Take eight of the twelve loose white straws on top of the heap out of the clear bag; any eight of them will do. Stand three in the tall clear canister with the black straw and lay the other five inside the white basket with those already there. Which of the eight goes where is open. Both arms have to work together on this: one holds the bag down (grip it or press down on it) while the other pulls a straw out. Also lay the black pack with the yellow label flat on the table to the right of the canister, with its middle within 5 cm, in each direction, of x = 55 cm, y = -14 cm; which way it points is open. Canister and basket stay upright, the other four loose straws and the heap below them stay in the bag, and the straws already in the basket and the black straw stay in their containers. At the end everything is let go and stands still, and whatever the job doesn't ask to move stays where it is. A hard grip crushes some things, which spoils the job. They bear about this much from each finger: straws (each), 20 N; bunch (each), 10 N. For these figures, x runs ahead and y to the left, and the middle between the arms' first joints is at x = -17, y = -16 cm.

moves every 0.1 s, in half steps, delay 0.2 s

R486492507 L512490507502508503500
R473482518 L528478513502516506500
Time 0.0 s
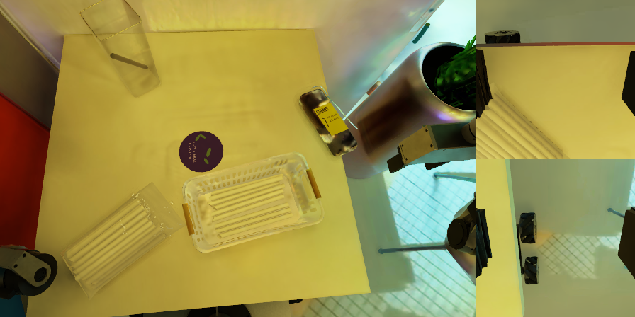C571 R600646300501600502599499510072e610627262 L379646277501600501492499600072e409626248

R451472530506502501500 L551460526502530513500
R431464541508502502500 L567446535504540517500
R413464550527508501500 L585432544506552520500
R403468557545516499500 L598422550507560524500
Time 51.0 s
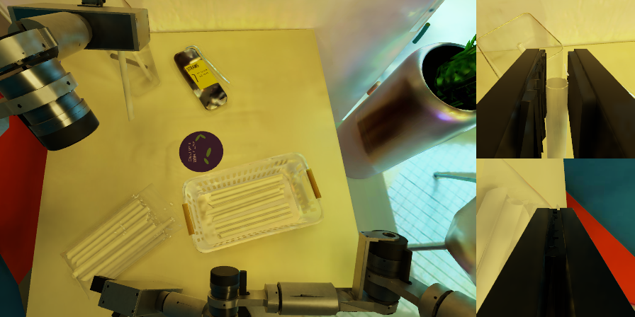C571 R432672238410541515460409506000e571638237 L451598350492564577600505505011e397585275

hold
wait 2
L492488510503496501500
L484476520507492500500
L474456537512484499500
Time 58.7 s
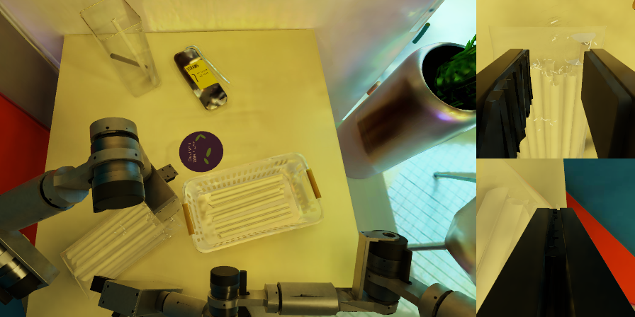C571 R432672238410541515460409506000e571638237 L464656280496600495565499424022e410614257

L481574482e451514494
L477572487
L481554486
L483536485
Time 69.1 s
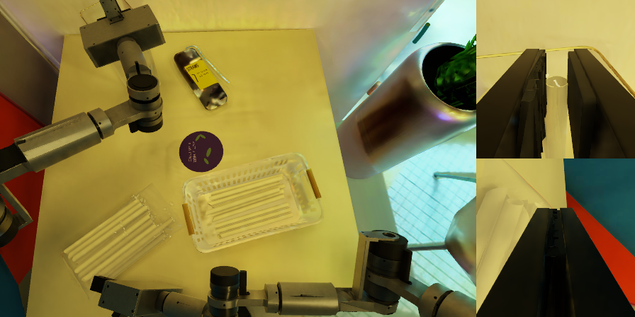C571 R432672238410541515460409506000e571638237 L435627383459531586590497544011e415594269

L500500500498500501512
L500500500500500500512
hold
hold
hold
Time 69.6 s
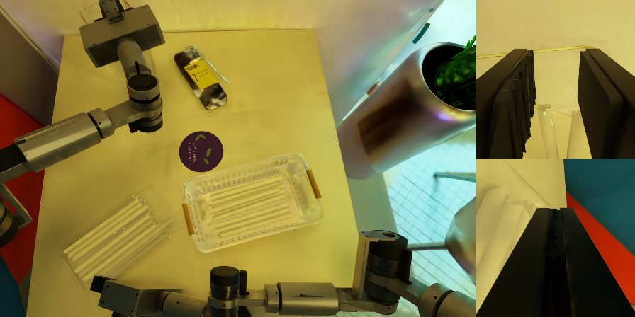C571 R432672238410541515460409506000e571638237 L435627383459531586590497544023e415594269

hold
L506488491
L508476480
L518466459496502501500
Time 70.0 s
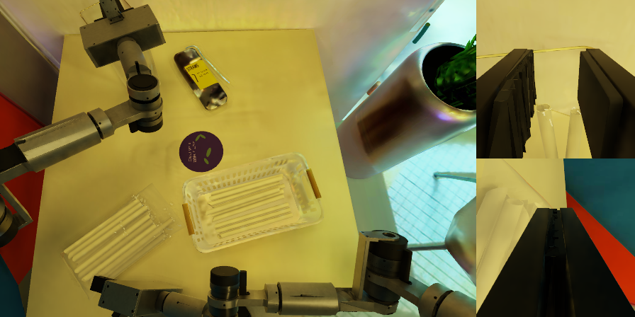C571 R432672238410541515460409506000e571638237 L436627382459531586590497544023e413594269

L528462441492502498500
L536474431488502496517
L538488427485502496517
L530494444488502496500
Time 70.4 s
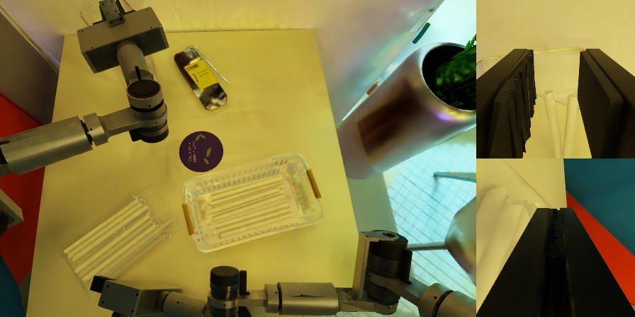C571 R432672238410541515460409506000e571638237 L441620370460536584590499543036e410593271

L521496462491502497500
L511498481
L505500497
hold
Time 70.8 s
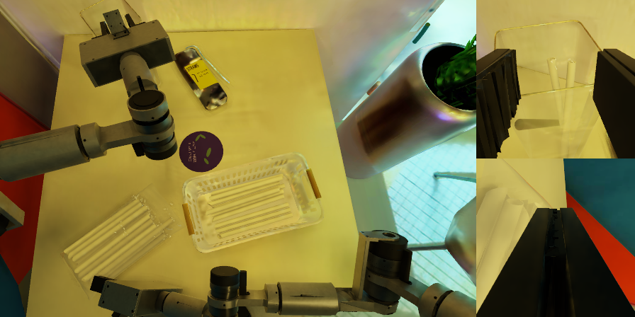C571 R432672238410541515460409506000e571638237 L445618362462542582591500542040e409593271

hold
hold
L499504496498500501500e500502500
L506518484492504503500e498508497
L513536470483508504500e497518492
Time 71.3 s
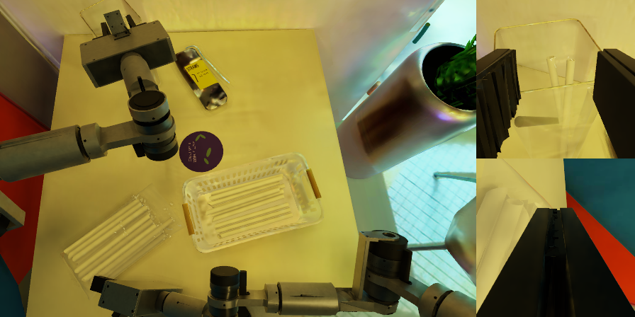C571 R432672238410541515460409506000e571638237 L445619362461543582591501542040e409593271

L519552453474512505500e495526489
L524564438468518507500e493534486
L526570427464522507500e491540479
L527574415460526508500e492546477
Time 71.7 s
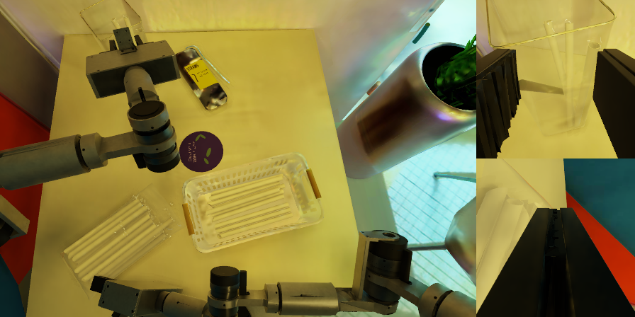C571 R432672238410541515460409506000e571638237 L449628352467555577594511532040e408598269

L529572404457532507500e491550472
L527568396458536506500e488552467
L523560391459538503500e488552464
L519552389458540502500e491552461
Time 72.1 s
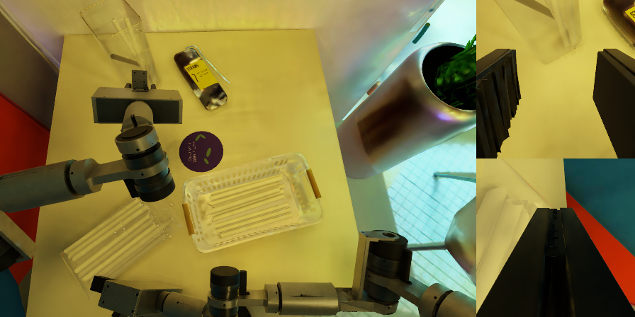C571 R432672238410541515460409506000e571638237 L455643332479575563597524504040e406608263

L516540391461542499500e491550458
L511530394465542497500e490550456
L504524401468542495500e491548453
L498516407474542493500e489544452
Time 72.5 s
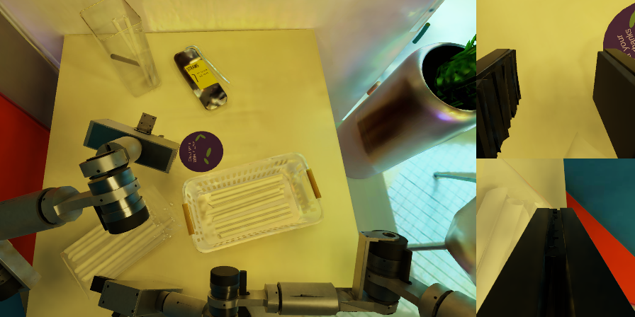C571 R432672238410541515460409506000e571638237 L458651309496590543592521466040e404618254

L494510415478538493500e489540455
L492506423482536491500e490534456
L490502435486532490500e492530460
L489500447490526492500e496524464
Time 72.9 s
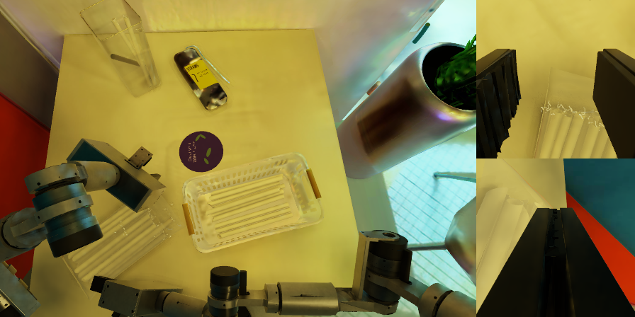C571 R432672238410541515460409506000e571638237 L457653291511596526577508437040e402626245

L491500458491520494500e497518471
L492500469494514494500e497514478
L493500483498508497500e497508488
L498500494e499502496
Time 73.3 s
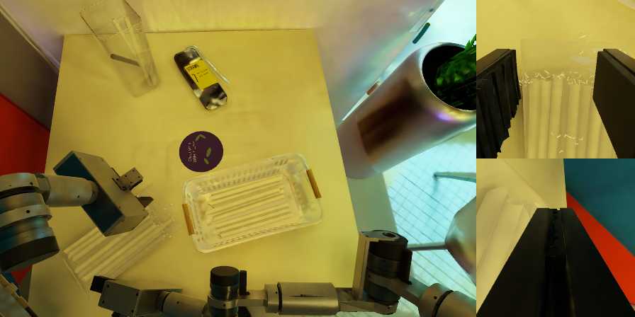C571 R432672238410541515460409506000e571638237 L455653282519596518566501425040e401631239

hold
hold
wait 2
L502516503500500500479
L506532508500500500479
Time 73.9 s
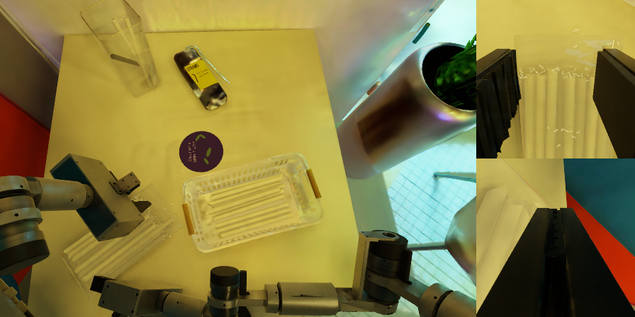C571 R432672238410541515460409506000e571638237 L455653281520596518565500424040e400631238

L508556512498500501494e458502499
L510572515e451500499
L505578518
L508578516
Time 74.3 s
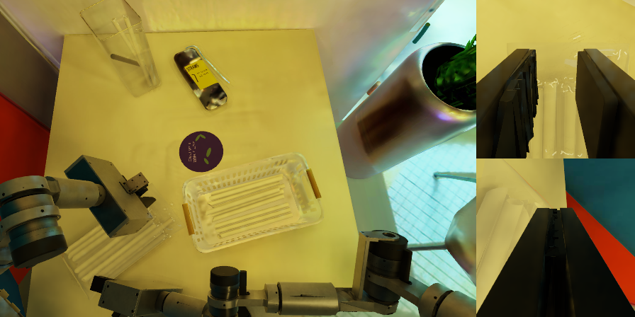C571 R432672238410541515460409506000e571638237 L457666284521596517565499424020e395632237

L501560504e469500494
L492542496e464498500
L487526494
L487518492
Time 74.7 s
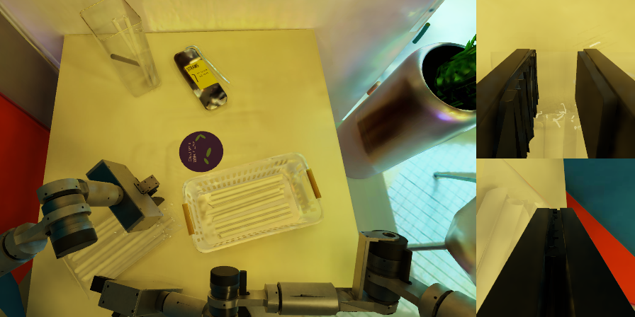C571 R432672238410541515460409506000e571638237 L458676285520596517565500424020e391633235

L494510494
L496504498e489498502
L500500500e491496504
hold
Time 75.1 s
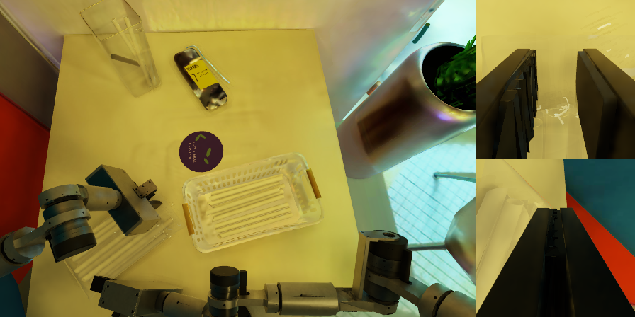C571 R432672238410541515460409506000e571638237 L456679284520597517565500424020e388633234

hold
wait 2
L495500496
L492500491
L491500489
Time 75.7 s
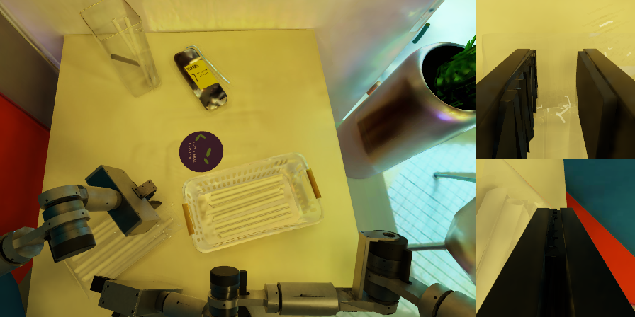C571 R432672238410541515460409506000e571638237 L456678284520596517565500424020e387633234

L489500491
L489500491e478496500
L489500491e477496501
L492506496
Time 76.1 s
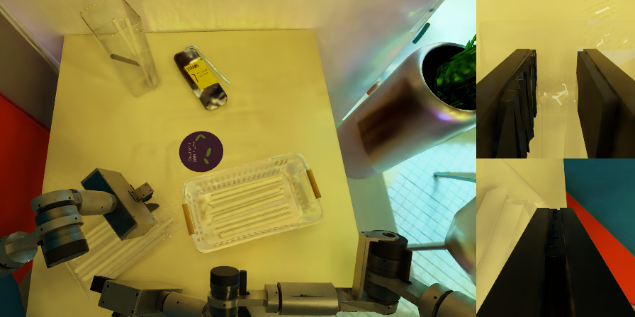C571 R432672238410541515460409506000e571638237 L454678281520597517565500424020e385633233

L499510498
L500506500
hold
L500500500500500500490
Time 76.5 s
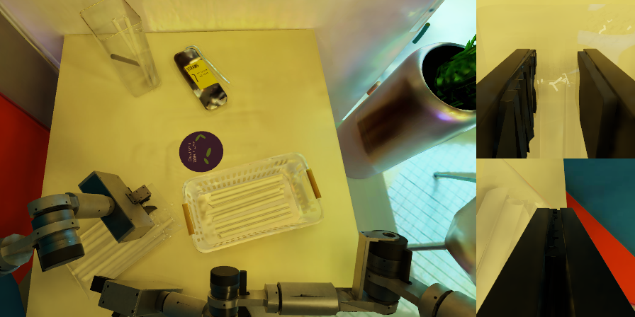C571 R432672238410541515460409506000e571638237 L453679281520597517565499424020e383632233

L500500500500500500490
hold
hold
hold
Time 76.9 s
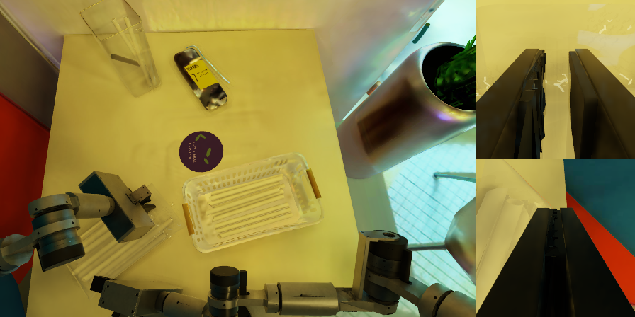C571 R432672238410541515460409506000e571638237 L453679281520596517565499424012e383632233

hold
L505496504
L509494511502500499500
L519492521503498498500
L525492527502496496500
L532488534502496496500
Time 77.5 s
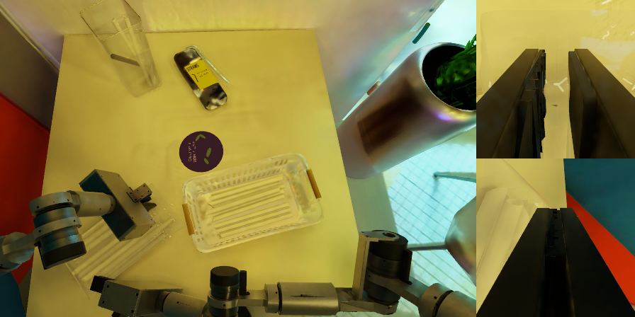C571 R432672238410541515460409506000e571638237 L455679283520596518566500425011e384632235

L535488542504496495500e519482536
L541486547506496494500e519478540
L540486550505494497500
L549484556506494494500
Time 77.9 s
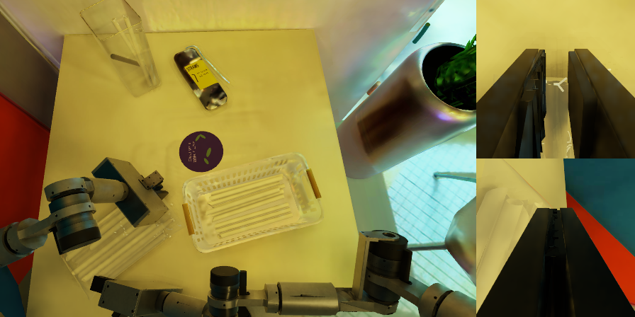C571 R432672238410541515460409506000e571638237 L462676292523595521568499427011e389629240

L554482560507496493500
L549480556507496493500
L548480550506496494500e523470538
L534486537504496495500e512470536
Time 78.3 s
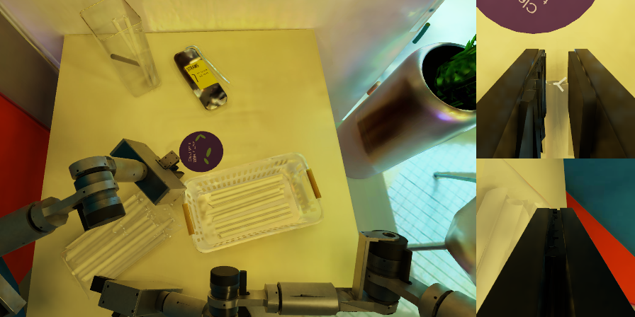C571 R432672238410541515460409506000e571638237 L473673303527593526571499429011e395625247

L523490528505498497500
L510496515
L504498502
hold
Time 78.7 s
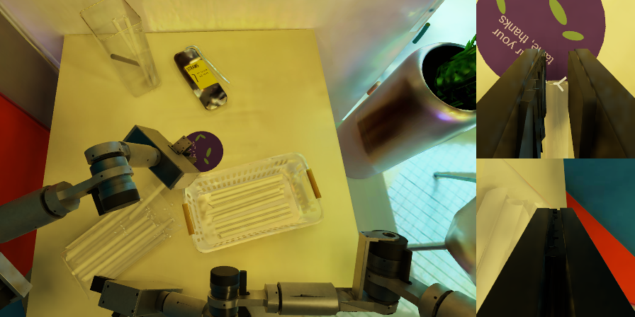C571 R432672238410541515460409506000e571638237 L478671309529591529572499431011e398621252

hold
L501484502
L503468501498500501500
L508438502498500504500
L511414502496500505500e518448548
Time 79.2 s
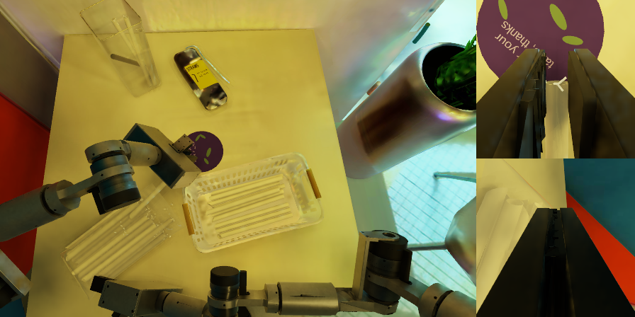C571 R432672238410541515460409506000e571638237 L478668310528591529572499431011e399619254

L536404496498506501500e528438553
L551404490499510503500
L583436473502518499500
L604466462502524496500
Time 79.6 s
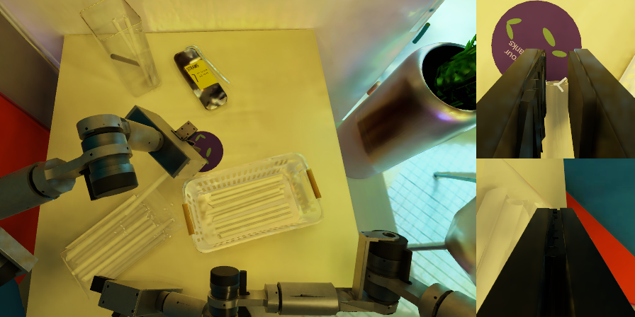C571 R432672238410541515460409506000e571638237 L484650308526593525570500428011e406610262

L606486453502526496500e555462511
L609488454504528495500e553456511
L605490456503526498500
L607488455503526498500
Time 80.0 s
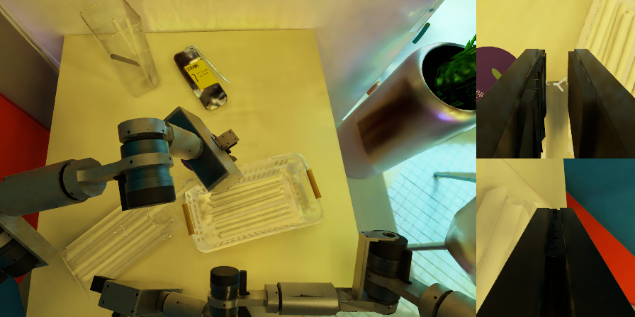C571 R432672238410541515460409506000e571638237 L507645299534591521555499417011e419602264

L608490452502528496500
L608492452502526496500e566444494
L590520459503522498500e549438501
L569550471504518499500
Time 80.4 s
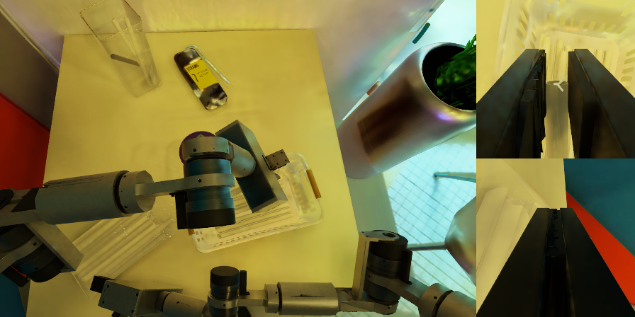C571 R432672238410541515460409506000e571638237 L530643289541590515538498407011e432594263

L531578484501510502500
L502590496
L491594497
L491586497
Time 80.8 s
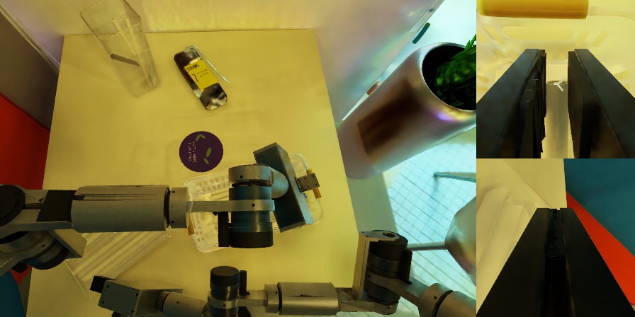C571 R432672238410541515460409506000e571638237 L540657284543590512529499404011e438588261

L494564499
L496544501
L498520501
L500506500
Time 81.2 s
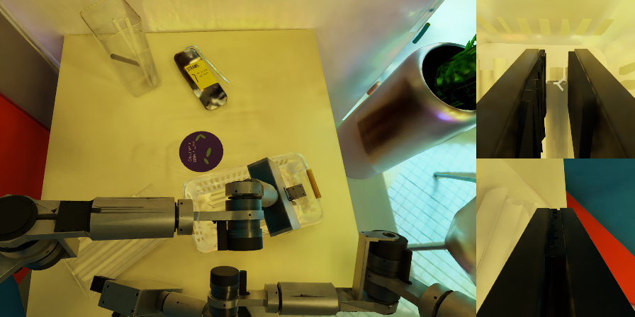C571 R432672238410541515460409506000e571638237 L539672284542590512530499405011e438591260

hold
hold
hold
hold
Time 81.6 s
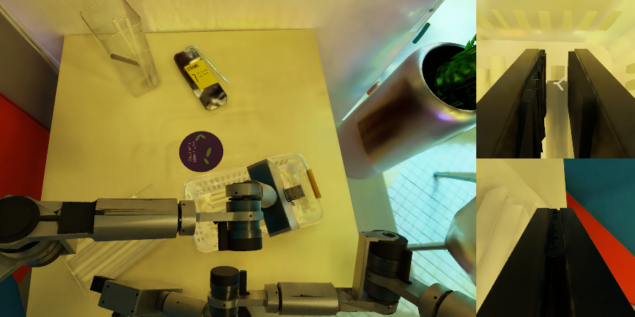C571 R432672238410541515460409506000e571638237 L539673284542590512530499404011e439590260

L499500498502500499512
L500500500502500499512
hold
hold
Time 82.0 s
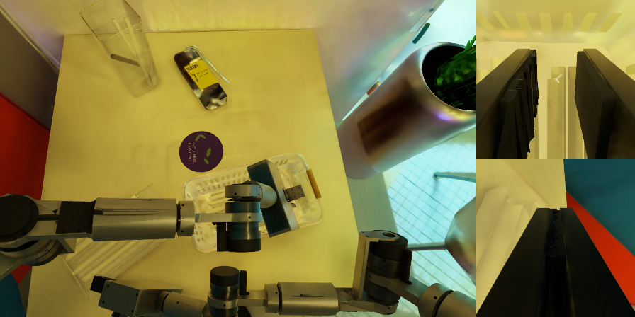C571 R432672238410541515460409506000e571638237 L539672284542590513530500405023e439590260

hold
hold
L497484499
L494468499
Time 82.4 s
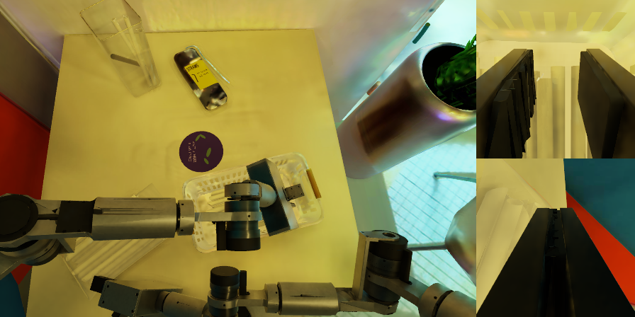C571 R432672238410541515460409506000e571638237 L539672284542590513530500405023e438589261

L487444502
L479426502
L455422518e447446547
L432424528e426446552
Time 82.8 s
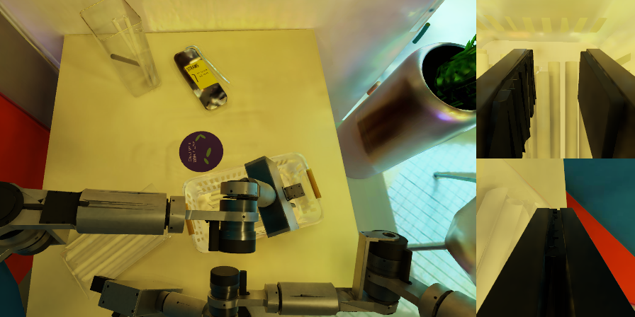C571 R432672238410541515460409506000e571638237 L535660284543590512529499404023e431583267

L428434533500500500517
L438446529499500498517
L455462523
L469474516
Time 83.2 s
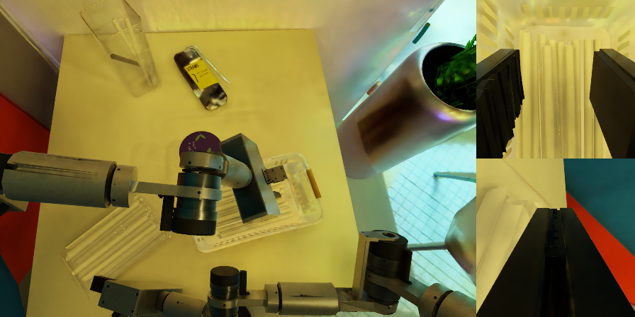C571 R432672238410541515460409506000e571638237 L522648289543590512529499404040e421577273

L486488504
L497496502
hold
hold
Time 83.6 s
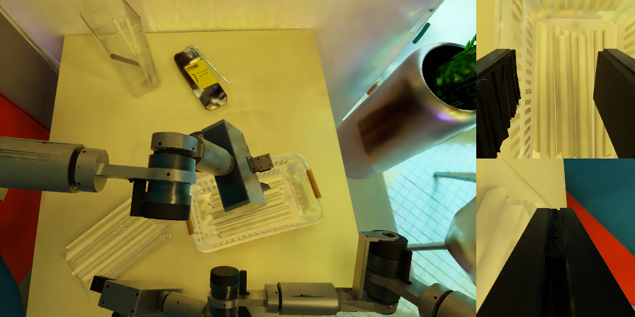C571 R432672238410541515460409506000e571638237 L518645291543589512529499404040e415575275

L497504492499500503500e502504499
L489512476499504506500e498522497
L481520457499508506500e492546491
L471524442497508507500e486568486
L463522438497508507500e484584477
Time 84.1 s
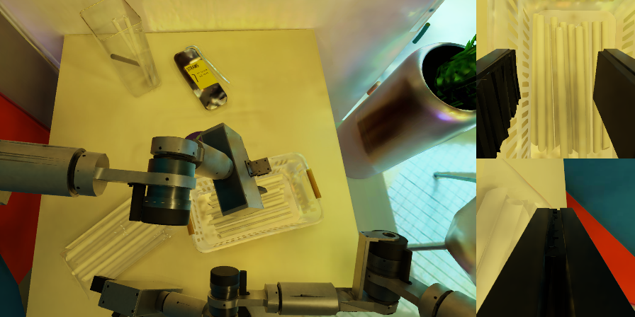C571 R432672238410541515460409506000e571638237 L515647287540591511527500404040e414580274

L455516443499504506500e481596467
L446508454501498504500e478604457
L434500469499490503500e475608445
L419498487498482501500e473606434
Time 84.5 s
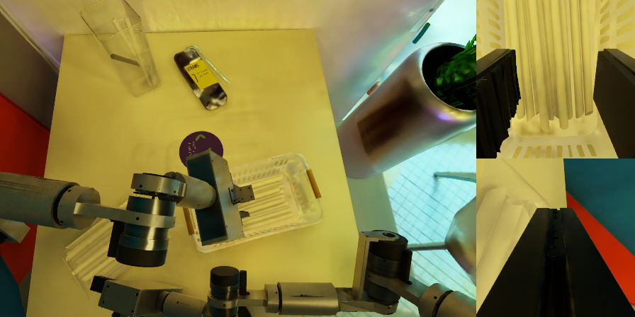C571 R432672238410541515460409506000e571638237 L505650276535593511524502403040e410599267

L403500499498474501500e473600427
L390506504495466503500e474590421
L382512504492462503500e477578419
L382516499491462504500e481566424
